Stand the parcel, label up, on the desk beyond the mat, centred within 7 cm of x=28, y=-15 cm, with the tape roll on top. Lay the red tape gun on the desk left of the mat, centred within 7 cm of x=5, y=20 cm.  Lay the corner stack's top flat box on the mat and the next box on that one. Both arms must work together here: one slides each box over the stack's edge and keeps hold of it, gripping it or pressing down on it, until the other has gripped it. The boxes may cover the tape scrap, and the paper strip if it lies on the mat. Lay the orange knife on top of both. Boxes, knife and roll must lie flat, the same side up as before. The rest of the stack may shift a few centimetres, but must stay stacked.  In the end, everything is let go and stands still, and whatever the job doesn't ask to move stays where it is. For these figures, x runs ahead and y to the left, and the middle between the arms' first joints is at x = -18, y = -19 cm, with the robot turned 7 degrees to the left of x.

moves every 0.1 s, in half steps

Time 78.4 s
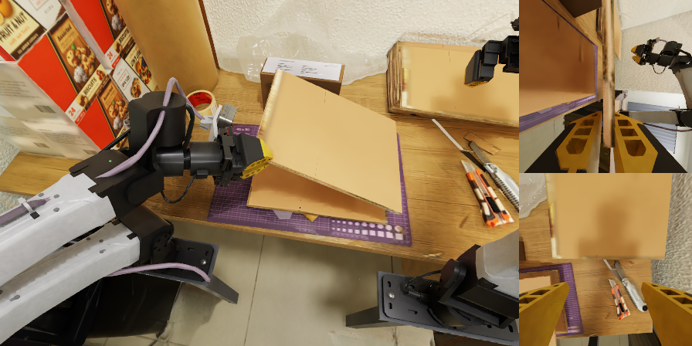C559 R611603354510595530597497475094 L497599321589538525540409497010

R487640485496494500500 L480604500492494529516
R487628487498494500500 L472604496481494536516
R494610497 L469606495475492538520
R496604498496496502500 L472602496475492538511
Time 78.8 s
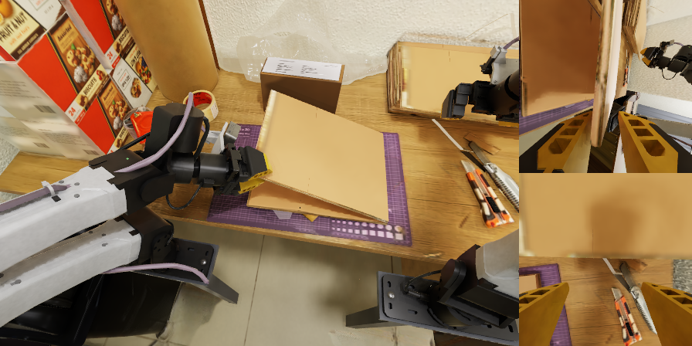C559 R609621352511594532597497475094 L495613321581555522555417507032

R499594510492496503500 L476598500477492538518
R501590514490496505500 L478598500475492538513
R504564528494496503500 L468574497483492532511
R507542536494496503500 L458546498492494521506
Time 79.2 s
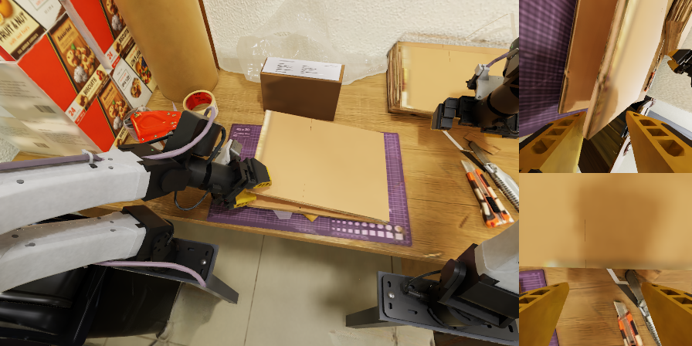C559 R609632354510595529597498476094 L491627320568572514569431521051

R512522549 L445518495499498512500
R517508563 L435504494503500506500
R519506561 L461450493506504499495
R517512557 L486408495508508495495
